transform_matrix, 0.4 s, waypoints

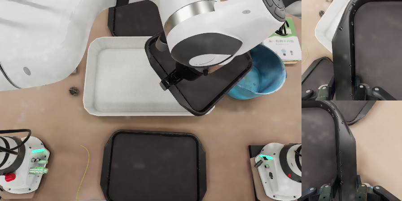R 481 -324 198, 0 35 -94, 65 -71 -26, 38. L 222 -47 310, 1 35 -94, 66 -71 -26, 37. Camera 1 3 860, 28 1 -96, 2 -100 0
right matrix: 0.759 0.651 -0.002 0.481 0.612 -0.712 0.345 -0.324 0.224 -0.263 -0.939 0.198; gripper: 0.038
left matrix: 0.755 0.656 0.006 0.222 0.614 -0.710 0.345 -0.047 0.230 -0.257 -0.939 0.310; gripper: 0.037

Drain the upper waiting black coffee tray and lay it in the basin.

right matrix: 0.752 0.659 -0.001 0.477 0.601 -0.686 0.410 -0.323 0.269 -0.309 -0.912 0.209; gripper: 0.000
left matrix: 0.755 0.656 -0.004 0.217 0.598 -0.685 0.416 -0.053 0.270 -0.317 -0.909 0.332; gripper: 0.000
